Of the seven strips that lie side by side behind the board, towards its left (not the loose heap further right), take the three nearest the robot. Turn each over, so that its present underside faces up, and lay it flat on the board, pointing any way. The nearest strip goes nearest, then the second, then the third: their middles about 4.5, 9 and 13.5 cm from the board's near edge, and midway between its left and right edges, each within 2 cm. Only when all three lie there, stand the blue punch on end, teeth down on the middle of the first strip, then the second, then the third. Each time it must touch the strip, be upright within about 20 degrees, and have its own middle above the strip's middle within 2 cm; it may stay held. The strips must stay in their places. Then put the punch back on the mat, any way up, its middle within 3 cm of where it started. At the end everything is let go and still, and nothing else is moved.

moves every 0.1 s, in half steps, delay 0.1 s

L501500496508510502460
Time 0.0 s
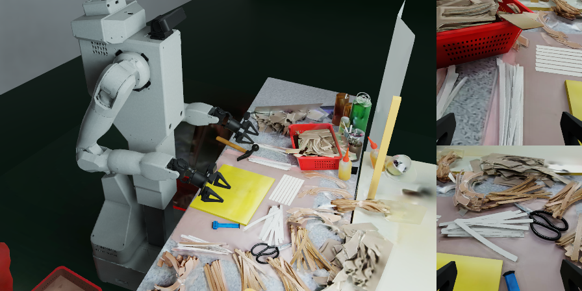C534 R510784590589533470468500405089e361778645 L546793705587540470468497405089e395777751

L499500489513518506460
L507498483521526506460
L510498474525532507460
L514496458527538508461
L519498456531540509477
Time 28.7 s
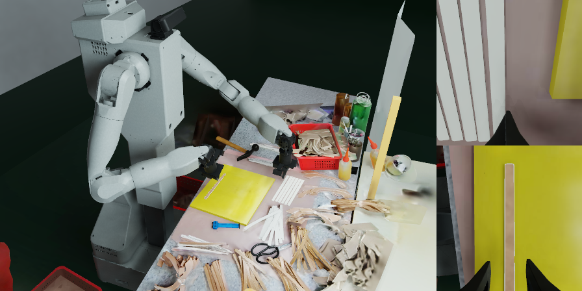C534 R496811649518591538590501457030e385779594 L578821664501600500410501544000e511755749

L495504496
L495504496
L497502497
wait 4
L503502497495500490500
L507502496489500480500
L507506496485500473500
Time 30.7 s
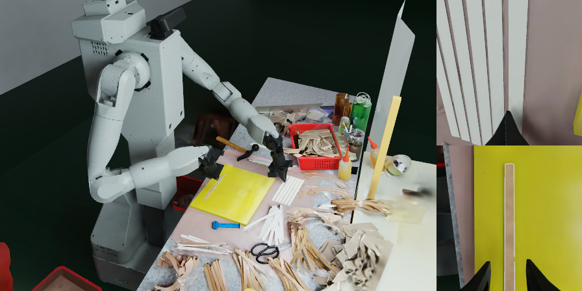C534 R496811649518591538590501457030e385779594 L580823660530594484416534542000e502761757

hold
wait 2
L502508499
L505512497
L502518499
L499520498
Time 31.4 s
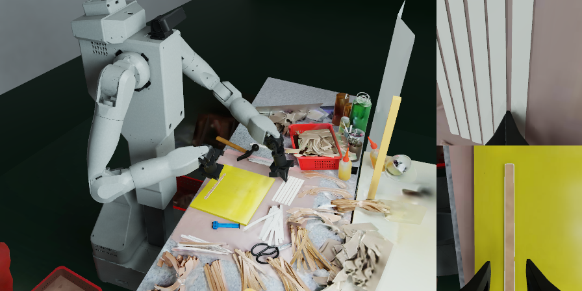C534 R496811649518591538590501457030e385779594 L582825662531594485416534542000e502761757

L495516494
L497510497
L492510500
L489510501
L487510502
L482510503
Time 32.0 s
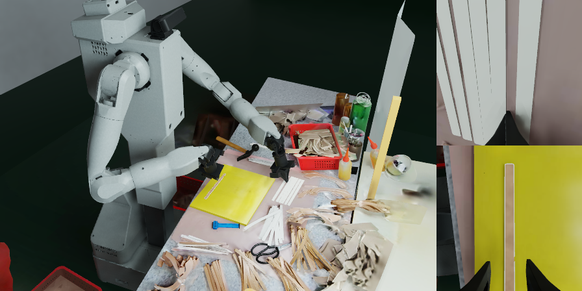C534 R496811649518591538590501457030e385779594 L582825661532594484416535542000e502761757

L487504500
L493498496
L494490498507500512500
L492484500512500524500
L496482499513498527500
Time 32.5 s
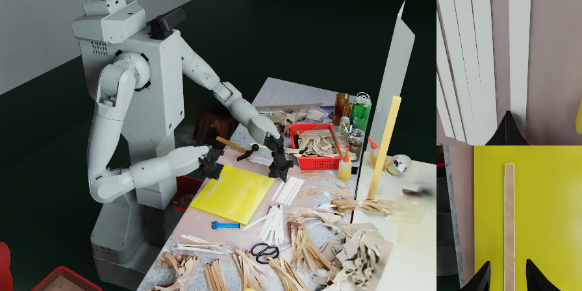C534 R496811649518591538590501457030e385779594 L580824663523597490413525543000e503760755

L497488497513500527500
L489494495511500526500
L483500495512500524500
L486500498509500519500
L491500495503502509500
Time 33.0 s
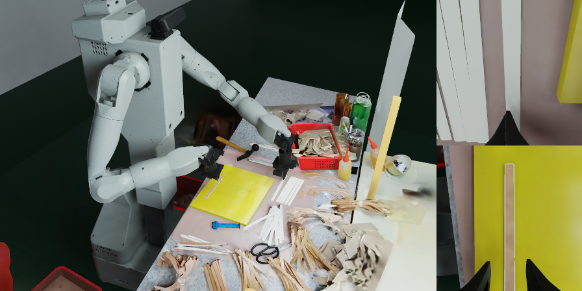C534 R496811649518591538590501457030e385779594 L578823664502600500410502543000e510756749

L497498495
L497500497
L495502496
L495502496
L497502497
L497502497
L497500497
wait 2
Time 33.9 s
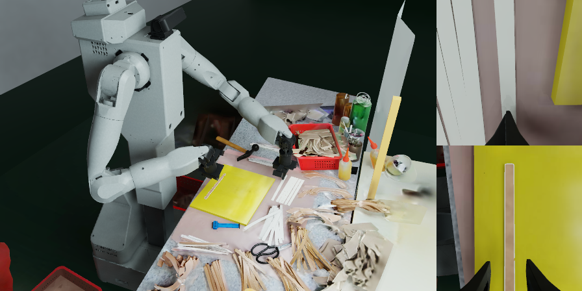C534 R496811649518591538590501456030e385779594 L578823664501600500410501544000e510756748

hold
L498506501500496500522
L495512503500492500522
L496508501500494500517
L494514500
L498514499
L500516500
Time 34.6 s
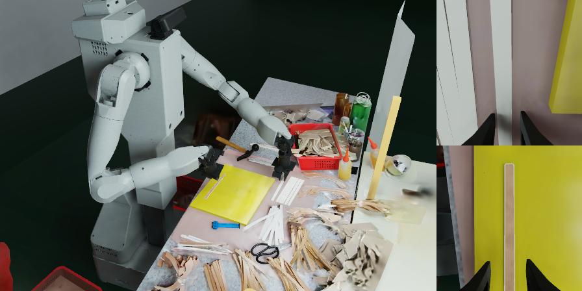C534 R496811649518591538590501456030e385779594 L577825663501600500409501541021e510756748

L499512502
L500506500
L502506501
L501506502
L499506502
L501506502
L502506501
L500506500
R500502500500500500510 L500506500500500500479
R500502500500500500510 L500506500500500500479
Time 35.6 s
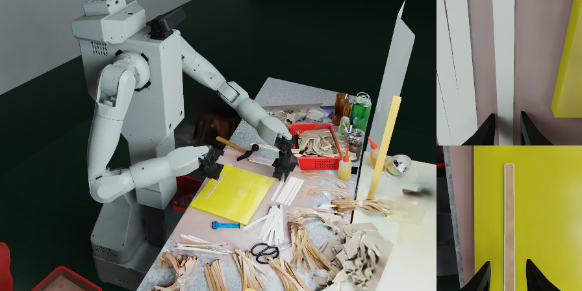C534 R496811649518591538590501457035e385779595 L578825663501600500409501541011e510757747

R500500500500500500506 L493506504501500502490
L494502505502500501490
L494502505502500501490
L494504505
R500496500510500495500 L494504505
R501492498519500491500 L495504503
R495486494528500490500 L494498505
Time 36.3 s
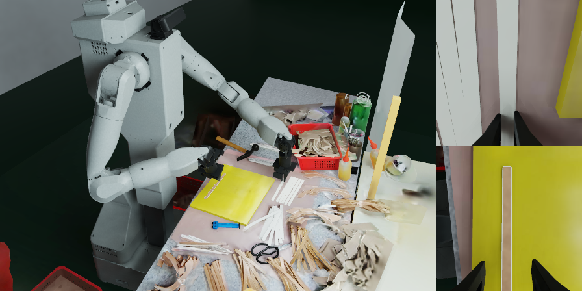C534 R497809647522587544590500456039e382779597 L578825663501600500409501541011e509757747

R494480492533500487500e450504550 L495490503
R505472485538500484500e460506551 L490478493488500507490
R513464485542500483500 L489462480473500513490
R528458481545500482500 L486446477461498518490
R544456471544500480500 L478438475457498519490
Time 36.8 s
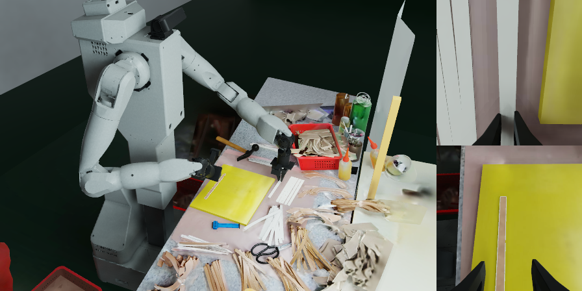C534 R500800643533562571591500457039e376780606 L573819658492598483409500541011e507759750

R558454473546500478500 L459432475450500521490
R569450477548500479500 L445430475447500524490e460522544
R581450480551500477500 L430432483444500527490e446530547
R586448484551500477500 L430430490442500527490
R586448490549500477500 L425438492442500527490
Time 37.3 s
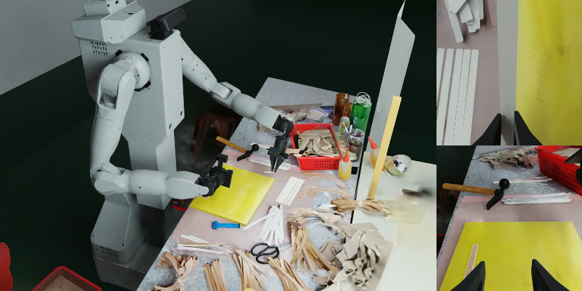C534 R516788636541519589591502458039e388784614 L560798651473574438409501541011e497764758

R554468499527500485500e553506505 L449470497466500517490
R554468501527500487500e553502503 L445472494463500518490
R556464502534498483500 L442454483449500523490
R571462500541502483500 L436448477440498526490
R563456525539500480500 L439476467449500524490
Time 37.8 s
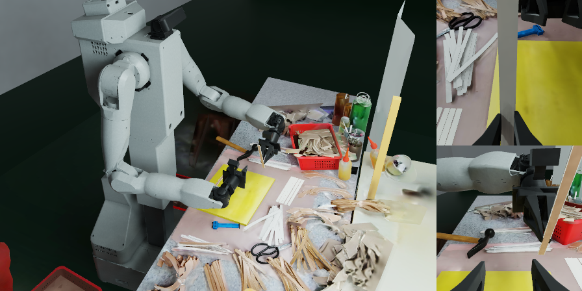C534 R532778636541480589591501458039e405786621 L545786648462531413408501540011e480774759

R549460538537498482500e556498529 L449488462453500524490
R536470532531498486500e538498513 L473492471459500519490
R524484524524498490500 L493490481464500514490
R517488507512502493500 L505494491481498507490
R510492509 L507496498495498503490
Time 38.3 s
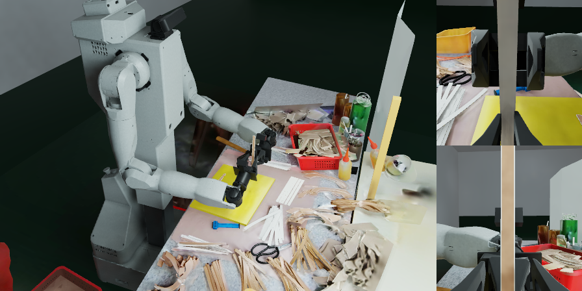C534 R539772643537458582591501459039e414786627 L538786642459500409409499541011e470780752

R504494507e497500480 L506492502
R501496502e497500476 L508492502
R499500496 L506492502
R502500486 L508492502
R501500496 L506494502
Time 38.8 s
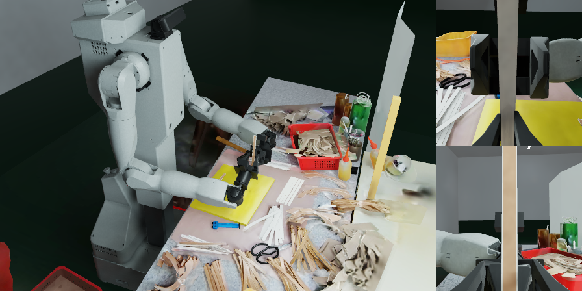C534 R539772644538457582591501459039e414786626 L539785642459500409409499541011e470780751

hold
hold
hold
hold
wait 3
R500500500500500500461
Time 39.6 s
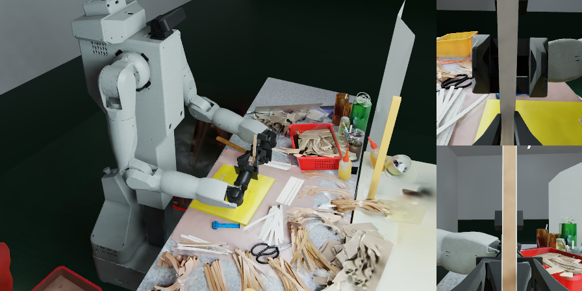C534 R539772644537457582591501459040e415786626 L539785642460500409409499540011e470780751

R500500500500500500461
R500500500500500500476
R500500500500500500490
R500500500500500500490
R500500500500500500490
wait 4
L500500500500500500514
L500502500500500500512
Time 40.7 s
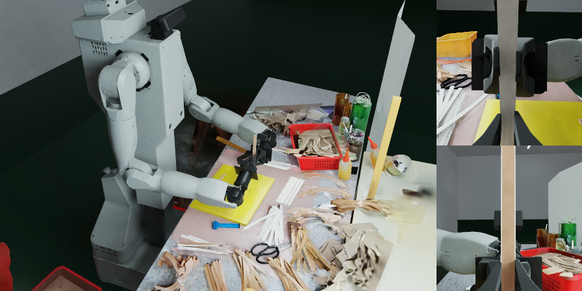C534 R540772644537457582591501459011e414786626 L539785642459500409409499541012e470780751

L500502500500500500510
L498500499
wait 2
R499502498488500507490 L503502505511498491500
R496504493473500513490 L505504512522496483500
R480512482462500516490 L519504527535494475500
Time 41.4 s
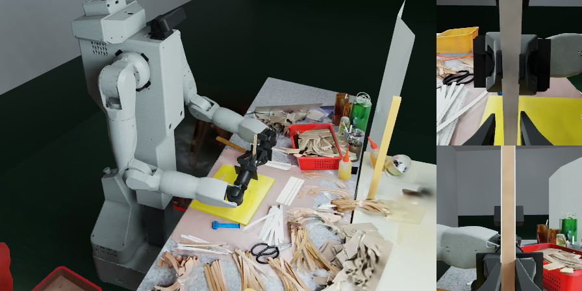C534 R539773645538466586592501460011e412786622 L540785643461509408408502539021e472778754

R469522476455502518490 L532508534540494470500
R449540483449502524490 L555514533546494466500
R433554493446500528490 L573520528548492464500
R420568503441500529490 L587528517551492461500
R417576507440500528490 L597536512554492460500
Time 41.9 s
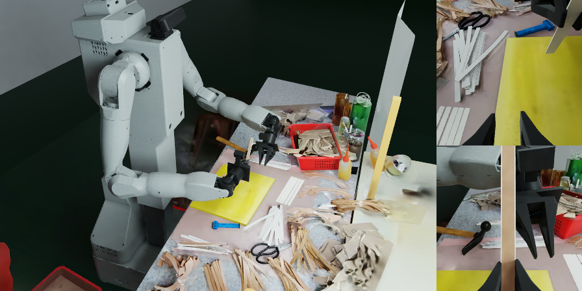C534 R528782641542517589591501458011e399783606 L554793650478556421408513536021e484771762

R416582510440500528490 L600542507554490460500
R417590513440500528490 L605548506552490459500
R430592512441500529490 L592556506551492463500
R441592510444500527490 L585560509548492464500
R463584504449502523490 L571556515544492465500
